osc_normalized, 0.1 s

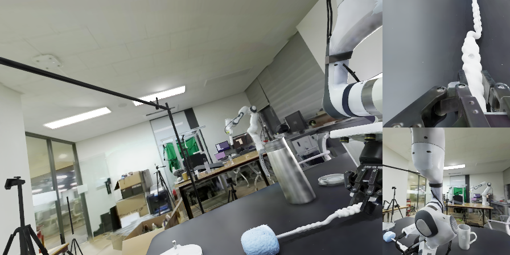R 436 83 28, 0 81 -58, 100 2 2, 23. Camera 21 411 263, 98 -3 21, 5 -94 -34

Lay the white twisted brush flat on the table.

[0.000, 0.000, 0.000, 0.000, 0.000, 0.000, 1.00]
